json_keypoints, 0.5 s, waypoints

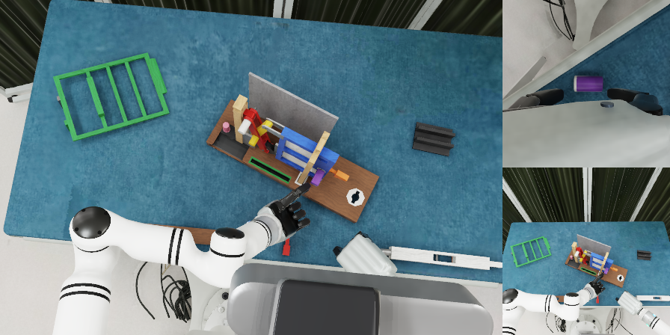R 245 -214 40, 8 -5 -100, 55 83 0, 45, tips -9 69 134, -8 135 140, -15 90 84, -33 89 79, -52 94 76. L 381 -88 137, 76 -65 0, 0 0 -100, 25, tips -7 69 135, -5 117 141, 6 84 87, 23 85 82, 42 91 79. Camera 202 15 1118, 21 2 -98, 10 -99 0
{"right": {"points": [236.0, -207.7, 159.8, 227.2, -241.1, 40.3, 263.1, -187.0, 40.2], "thumb": [-8.9, 69.1, 133.8], "index": [-8.3, 134.6, 140.1], "middle": [-14.6, 89.6, 84.0], "ring": [-32.6, 89.0, 79.4], "little": [-51.7, 94.3, 76.5]}, "left": {"points": [290.3, -9.7, 137.0, 381.5, -87.7, 114.8, 381.3, -87.9, 159.3], "thumb": [-7.3, 69.0, 134.7], "index": [-5.1, 117.0, 141.4], "middle": [5.5, 83.8, 86.6], "ring": [23.4, 85.1, 81.9], "little": [41.8, 91.1, 78.9]}}

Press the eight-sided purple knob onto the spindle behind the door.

{"right": {"points": [236.9, -210.2, 135.0, 227.2, -245.3, 15.3, 266.4, -186.4, 15.8], "thumb": [-8.9, 69.4, 133.8], "index": [-8.3, 134.3, 140.0], "middle": [-14.6, 89.6, 84.1], "ring": [-32.6, 89.0, 79.3]}, "left": {"points": [303.9, -24.1, 137.7, 394.9, -102.4, 112.2, 394.8, -102.3, 163.8], "thumb": [-7.3, 69.1, 134.7], "index": [-5.1, 116.9, 141.3]}}
